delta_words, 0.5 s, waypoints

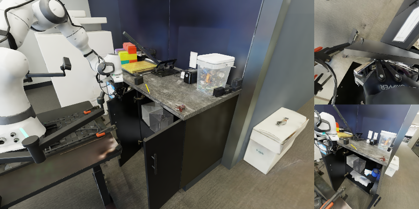R -296 560 1088, 0 100 0, 43 0 90, 0. Camera 497, -1 49 87, 100 2 0

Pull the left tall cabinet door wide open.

R left 14 down 1 away 13 cw 4 close 1
